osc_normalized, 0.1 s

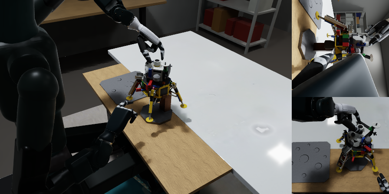R 307 -125 169, 82 56 -4, 4 1 100, 27, tips -30 57 214, -22 101 207, -28 67 143, -46 80 131, -69 90 130. L 471 -48 289, -2 -67 -74, 100 -2 -1, 48, tips 4 57 219, 0 124 214, 16 74 153, 34 84 140, 58 94 142. Camera -34 -789 747, 42 69 -58, 85 -52 -1

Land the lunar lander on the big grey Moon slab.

[0.000, 0.000, 0.000, 0.000, 0.000, 0.000, 0.28, 0.000, 0.000, 0.000, 0.000, 0.000, 0.000, 0.000, 0.000, 0.000, 0.000, 0.000, 0.000, 0.000, 0.000, 0.000, -0.001, -0.003, -0.009, 0.009, -0.001, -0.002, 0.05, 0.000, 0.000, 0.000, 0.000, 0.000, 0.000, 0.000, 0.000, 0.000, 0.000, 0.000, 0.000, 0.000, 0.000, 0.000]
